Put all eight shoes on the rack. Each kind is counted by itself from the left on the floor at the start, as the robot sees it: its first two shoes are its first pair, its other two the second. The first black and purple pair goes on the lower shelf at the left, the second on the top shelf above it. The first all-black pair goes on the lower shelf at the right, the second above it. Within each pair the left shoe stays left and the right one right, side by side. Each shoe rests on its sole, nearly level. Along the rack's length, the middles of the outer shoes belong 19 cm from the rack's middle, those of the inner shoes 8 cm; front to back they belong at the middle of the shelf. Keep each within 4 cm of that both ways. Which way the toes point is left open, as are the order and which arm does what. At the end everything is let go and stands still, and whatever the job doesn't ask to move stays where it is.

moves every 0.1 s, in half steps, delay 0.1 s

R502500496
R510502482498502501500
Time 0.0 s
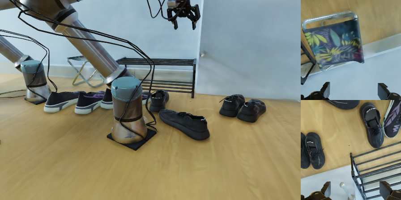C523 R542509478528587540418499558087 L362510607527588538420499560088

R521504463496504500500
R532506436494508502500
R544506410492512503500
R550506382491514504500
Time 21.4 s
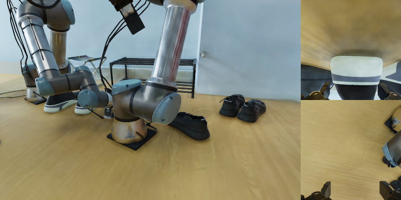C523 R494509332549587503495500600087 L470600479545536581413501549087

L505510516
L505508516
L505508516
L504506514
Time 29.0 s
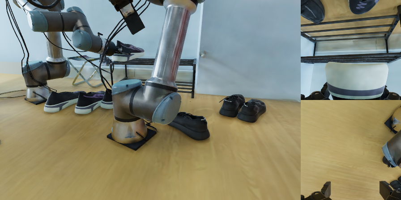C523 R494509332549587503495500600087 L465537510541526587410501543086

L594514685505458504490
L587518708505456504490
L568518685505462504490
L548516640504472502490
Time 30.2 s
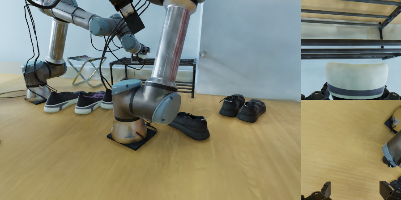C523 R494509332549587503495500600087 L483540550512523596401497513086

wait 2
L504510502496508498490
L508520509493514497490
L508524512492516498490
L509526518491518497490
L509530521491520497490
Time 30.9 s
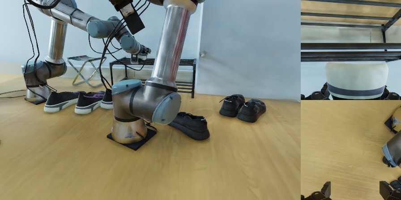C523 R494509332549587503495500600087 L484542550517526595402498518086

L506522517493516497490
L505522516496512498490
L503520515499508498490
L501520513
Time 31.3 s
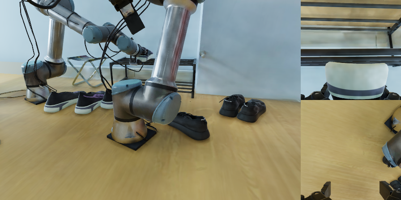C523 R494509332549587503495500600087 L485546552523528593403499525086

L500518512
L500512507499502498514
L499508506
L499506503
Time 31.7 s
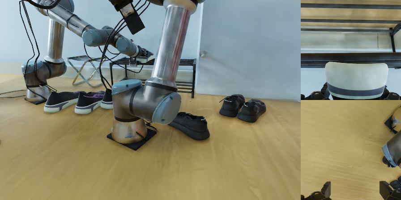C523 R494509332549587503495500600087 L485548553525528593403500526086

L499502503
hold
hold
hold
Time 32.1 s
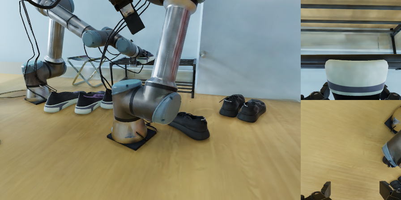C523 R494509332549587503495500600087 L486548553525528592404500527088

hold
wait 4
L496494491
L494488480
L492482469
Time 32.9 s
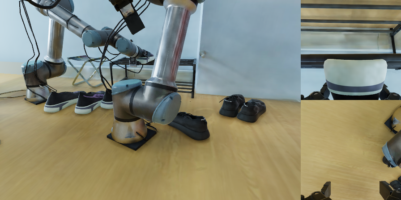C523 R494509332549587503495500600087 L485548553525528592404500526088

L491478461
L491478461
L489476462497500499500
L488474463494502502500
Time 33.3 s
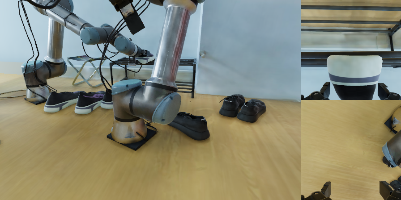C523 R494509332549587503495500600087 L484546550525528592404500526088

L490480470494502502500
L493486478
L497490488
L499494491
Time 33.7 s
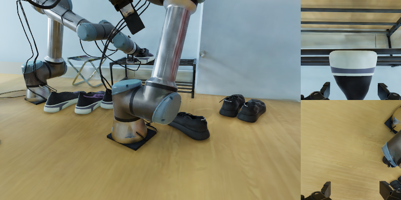C523 R494509332549587503495500600087 L483543546526530592404500527088

L501496494
L502500499
hold
hold
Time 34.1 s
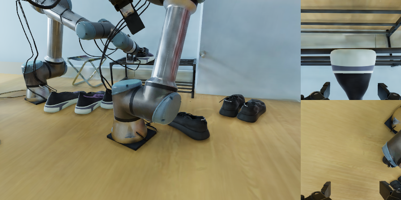C523 R494509332549587503495500600087 L483543545526531591404500527088

hold
hold
hold
hold
hold
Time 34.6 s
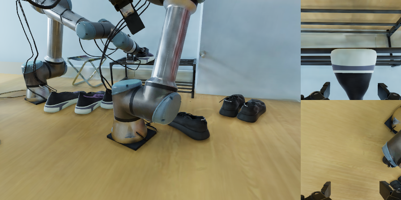C523 R494509332549587503495500600087 L483543545526531591404500527088

hold
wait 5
L494510476497504499500
L470540417493510500500
L434582336487520501500
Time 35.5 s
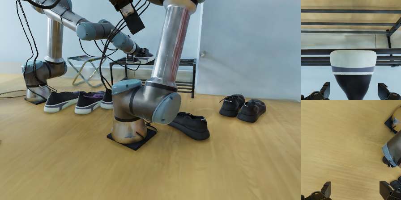C523 R494509332549587503495500600087 L482544545526531591404500528088

L382624259479532504500
L393608291482528505500
L350630266479534509500
L381596332484524505500
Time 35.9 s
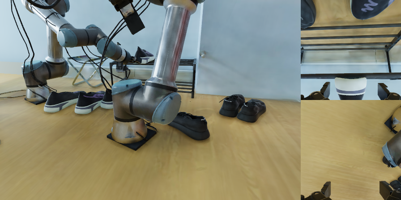C523 R494509332549587503495500600087 L472556522535537586407501537087

L344614318484528508500
L320622321482530509500
L350598361487526509500
L347594378487524509500
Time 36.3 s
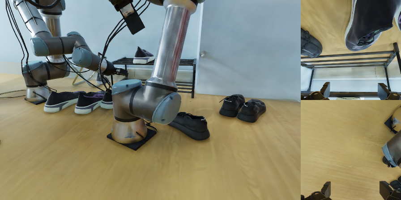C523 R494509332549587503495500600087 L455569499543544579412500548087

L377572413490520507500
L411550441493514504500
L444532465495508503500
L469516482
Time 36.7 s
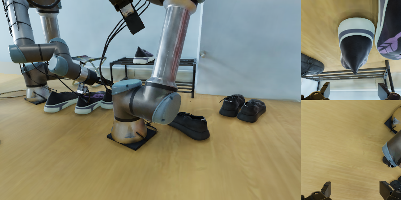C523 R494509332549587503495500600087 L439579488548549573417500555087

L485506491
L494502494
L498500497
hold
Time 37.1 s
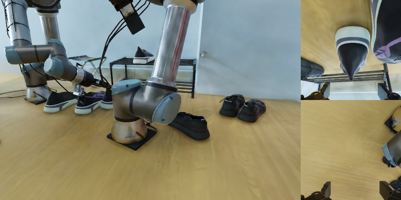C523 R494509332549587503495500600087 L437580486549550572417500556087

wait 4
L506508506502502499500
L512518511
L513518513
L514528517
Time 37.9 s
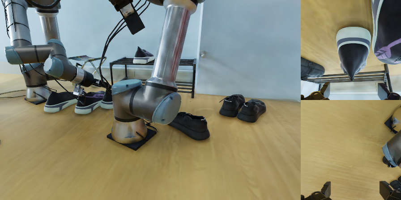C523 R494509332549587503495500600087 L437581486549550571418500557087

L515532519502504499500
L516536521
L519540521
L516544518
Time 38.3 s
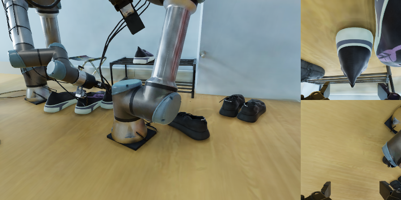C523 R494509332549587503495500600087 L439584488550550571418501558087

L513546516
L509548511
L508548509
L504538507
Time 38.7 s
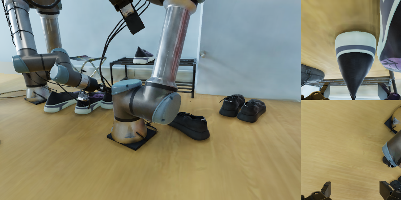C523 R494509332549587503495500600087 L441589490551549571419501558087

L508536505
L510532501
L512530500
L517522496
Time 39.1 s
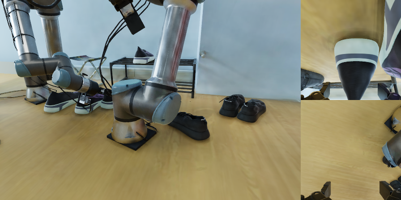C523 R494509332549587503495500600087 L441594490551549571419501558087

L519516492
L520508490
L520506487
L515504490
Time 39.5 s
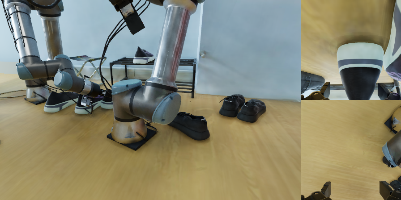C523 R494509332549587503495500600087 L443596490551549571419501558087

L515502490500496500500
L515502493500494500500
L515502493500492500500
L513502494500490500500
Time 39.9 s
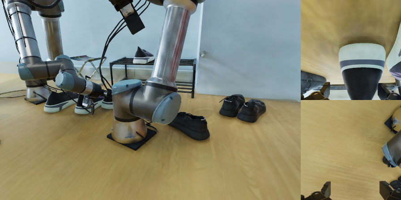C523 R494509332549587503495500600087 L445596488550549571418501557088

L513502494500490500500
L511502495500490500500
L511502495500492500500
L509502496500492500500
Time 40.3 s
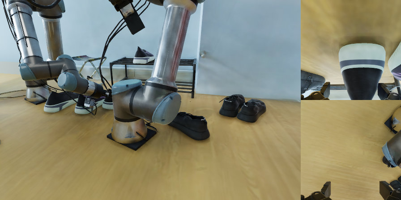C523 R494509332549587503495500600087 L446596488547549573416501554088

L509502496500494500500
L509502496501494502500
L508502497501494502500
L508502497501494502500
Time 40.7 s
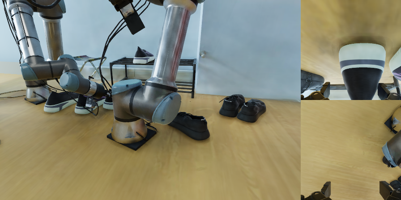C523 R494509332549587503495500600087 L448596487545549574414501552088

L508502497500494500500
L508502497500494500500
L508502497500494500500
L508502497500494500500
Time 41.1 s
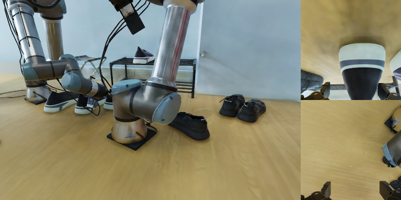C523 R494509332549587503495500600087 L448596487543550575413500550088

L508502497500494500500
L506502498
L506502498
L503502498
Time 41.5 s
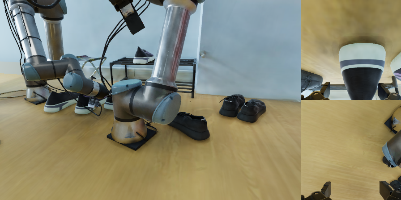C523 R494509332549587503495500600087 L449596487542550576412500548088

hold
hold
hold
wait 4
L491502504505500497500
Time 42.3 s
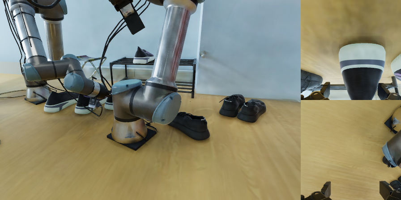C523 R494509332549587503495500600087 L450596487541549577412500547088

L480502510509500496500
L476512511520500490500
L472520511527502487500
L480530513526502488500
L491536515521502491500
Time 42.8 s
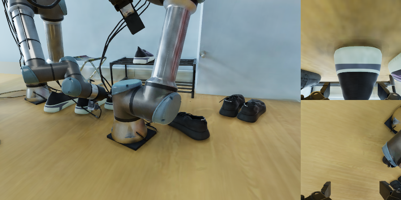C523 R494509332549587503495500600087 L447597488542543580412500547087

L502532522513502494500
L510530530508500497500
L509520525
L510514527
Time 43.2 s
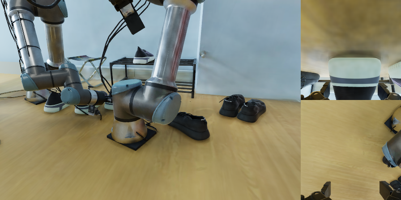C523 R494509332549587503495500600087 L447602490544536582412500547087

L512508526
L511504524
L510502522
L506500517
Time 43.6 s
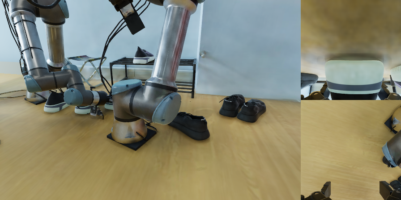C523 R494509332549587503495500600087 L448602492544536582412500547088

L505500511
L501500509500500500460
L502500506500500500460
L500500504500500500460
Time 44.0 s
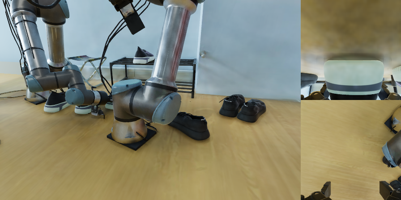C523 R494509332549587503495500600087 L449603494544536582412500547088

L500500504
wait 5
L499490503
L499482503
L498470501503500498490
L496460498507500496490
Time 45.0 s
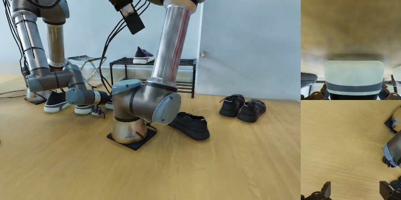C523 R494509332549587503495500600087 L449602494544536583412500547087

L495454492513498491490
L494450487520498487490
L494448483528496484490
L493458485525496486490
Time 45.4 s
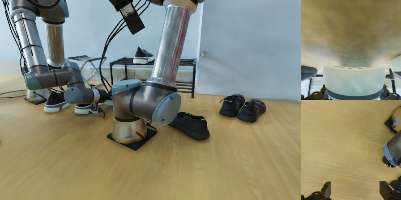C523 R494509332549587503495500600087 L448597494544531585411500546087

L495470489520498490490
L497480492512500492490
L500490496507500496490
L500494496
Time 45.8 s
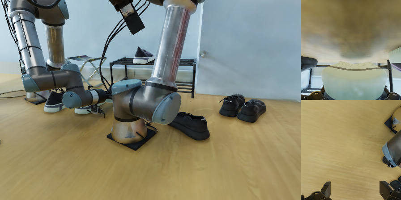C523 R494509332549587503495500600087 L448593493544521587410501545087

L501498497
hold
hold
hold
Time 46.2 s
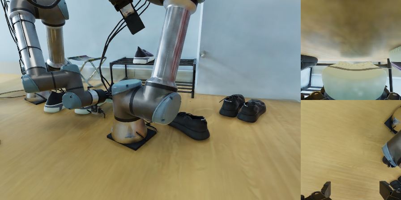C523 R494509332549587503495500600087 L448593492544520588410501545087

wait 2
L497490499
L489464498500496500490
L475422497503494501490
L457374499504488500490
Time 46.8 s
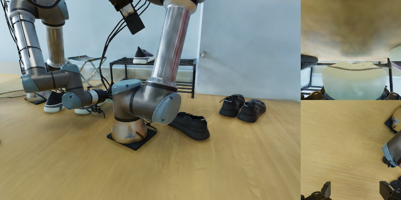C523 R494509332549587503495500600087 L447591492544519588410500545087

L441332505506486498490
L428298511509484496490
L419280519511482495490
L416280526510482493490
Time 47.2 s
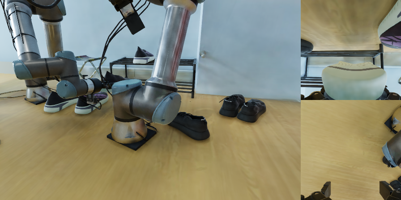C523 R494509332549587503495500600087 L441574492539517590408500540087

L421300530510484493490
L436342527508488495490
L455392519505492497490
L473436513503496498490
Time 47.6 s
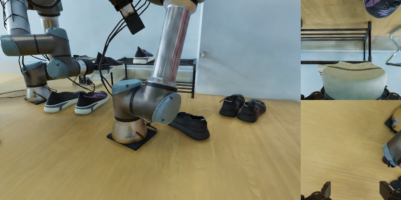C523 R494509332549587503495500600087 L433550495534512593406500534087

L485466507
L492482505
L495490503
L497494502
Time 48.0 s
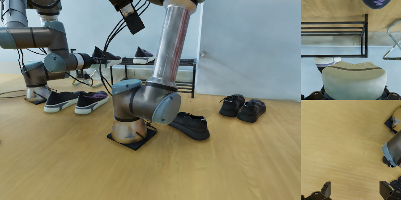C523 R494509332549587503495500600087 L430545496533510594406500533087

hold
hold
hold
L511502514
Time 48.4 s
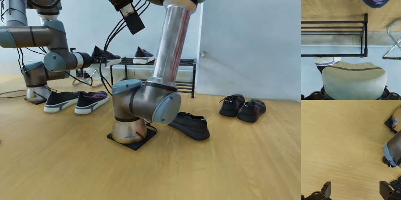C523 R494509332549587503495500600087 L430544496533511594406501533087

L542502554502496499490
L581502614503494498490
L616502682508490497490
L636504746509488496490
L607506709509490499490
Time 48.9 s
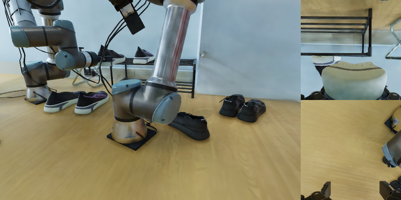C523 R494509332549587503495500600087 L438544508530509595405501530087

L600506738509490499490
L582508745509490499490
L560508695507492500490
L549508690507492500490
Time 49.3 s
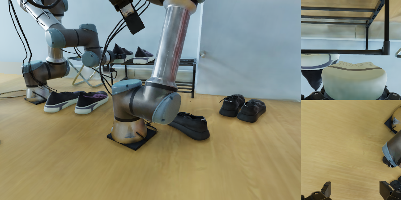C523 R494509332549587503495500600087 L451544535526506596404502526087

L533508650506494501490
L522506607
L511506569
L505506537
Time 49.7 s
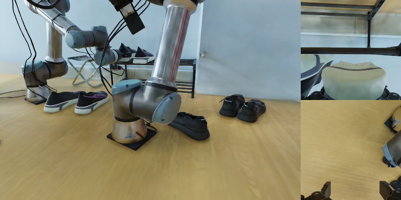C523 R494509332549587503495500600087 L456544554523504597403501523087

L503506519
L501506509
L500506504
L501506502
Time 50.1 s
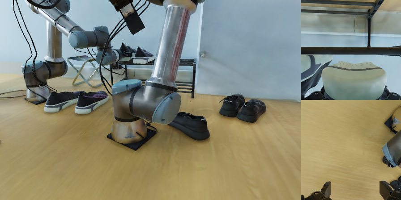C523 R494509332549587503495500600087 L456544558523503597403501523087

L501504502
hold
hold
hold
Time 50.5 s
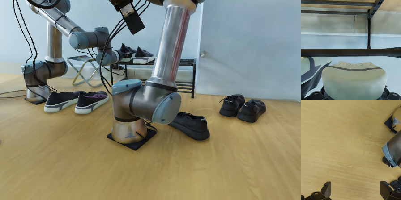C523 R494509332549587503495500600087 L456545558523503597403500523087

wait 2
L507502500496504500490
L514506503492508503490
L518512505489508502490
L517516508489508502490
L513518508492506503490
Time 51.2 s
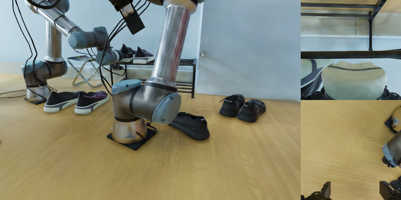C523 R494509332549587503495500600087 L457546558525506597403500525087

L508516509494504502490
L504512507496502500514
L502506503
hold
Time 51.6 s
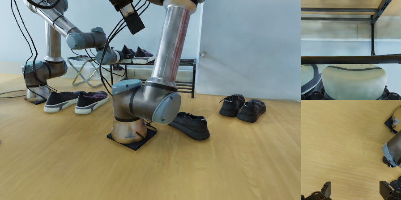C523 R494509332549587503495500600087 L459548559527509596404500527087

hold
hold
hold
hold
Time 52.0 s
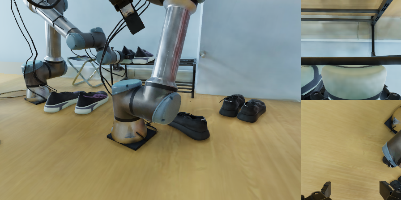C523 R494509332549587503495500600087 L459548559527509596404500527087

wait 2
L497498492
L496494486
L493492478
L494490473
L494490473
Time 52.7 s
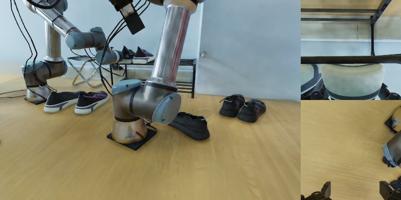C523 R494509332549587503495500600087 L458548558527509596404500527087

L495490474
L497492481
L498492482
L496492483
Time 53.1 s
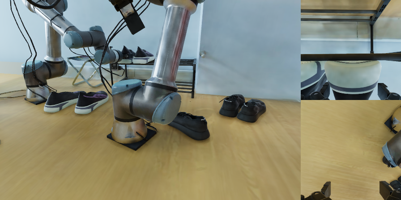C523 R494509332549587503495500600087 L457547555527509596404500527087

L496492483
L496492483
L497494485
L497494485
